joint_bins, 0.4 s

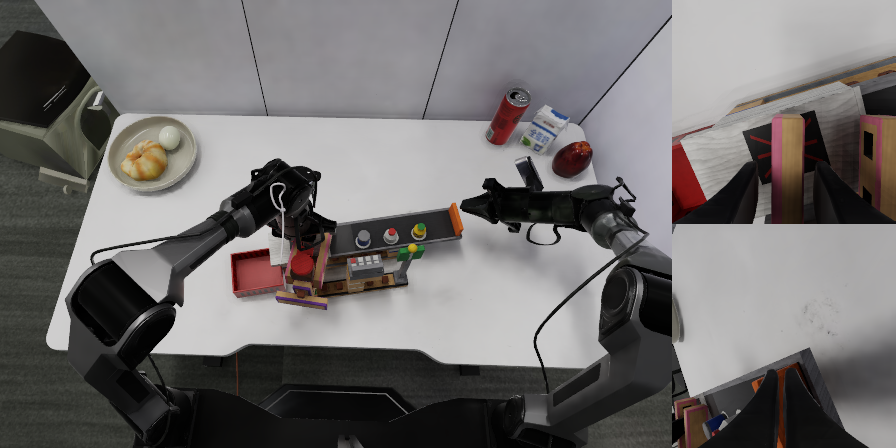R joints -16 109 -63 62 59 -30, 390 -240 123, 32 70 -64, -25 -58 -77, 0. L joints -37 105 -81 5 65 -32, 313 91 129, 9 0 -100, -12 -99 -1, 27. Camera 2 0 859, 42 3 -91, 4 -100 -1

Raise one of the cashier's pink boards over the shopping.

128 128 128 128 128 128 1 129 129 127 128 129 129 47
